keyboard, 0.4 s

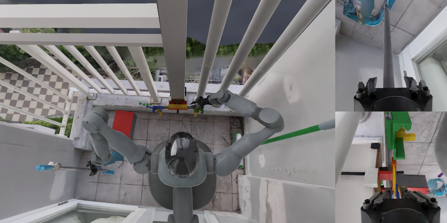R 86 1429 445, -70 71 4, -5 1 -100, 17. L -662 1411 -42, -62 71 -33, 43 -4 -90, 61. Camera 1834, -6 96 27, 100 7 0

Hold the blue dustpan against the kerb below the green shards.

R> x1 L> f1 w1 x61
